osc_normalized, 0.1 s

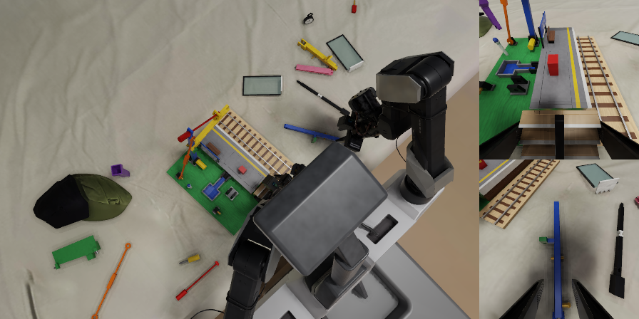R 216 -323 57, 29 17 -94, 53 -85 0, 33. L 248 -42 48, 50 5 -86, 10 -100 -1, 80. Camera 207 104 1060, 15 -14 -98, -67 -74 0

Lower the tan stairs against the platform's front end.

[0.000, 0.000, 0.000, 0.000, 0.000, 0.000, 0.29, 0.002, 0.000, -0.005, 0.000, 0.000, 0.000, 0.19]
